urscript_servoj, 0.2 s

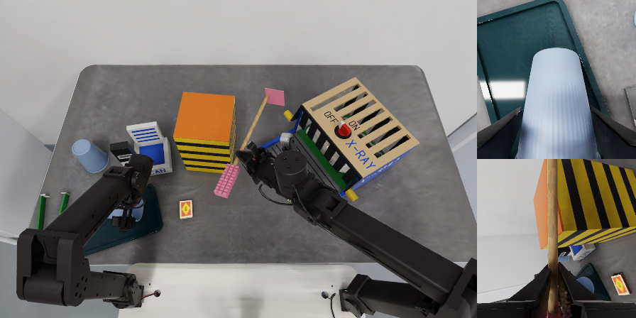R joints 47 77 56 2 -2 83, 315 12 260, 62 70 -36, -19 -31 -93, 9. L joints -6 87 49 -52 -27 -97, 240 352 54, 0 45 -89, 100 1 1, 74. Camera 2 8 893, 43 1 -90, 2 -100 0
servoj([0.8135, 1.3461, 0.9817, 0.0265, -0.0296, 1.4512]) # right
rq_move(228) # right
servoj([-0.1089, 1.5148, 0.8564, -0.9062, -0.4749, -1.6854]) # left
rq_move(43) # left

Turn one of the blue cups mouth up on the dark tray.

rq_move(255) # right
servoj([-0.1089, 1.5117, 0.8533, -0.9031, -0.4755, -1.6854]) # left
rq_move(59) # left
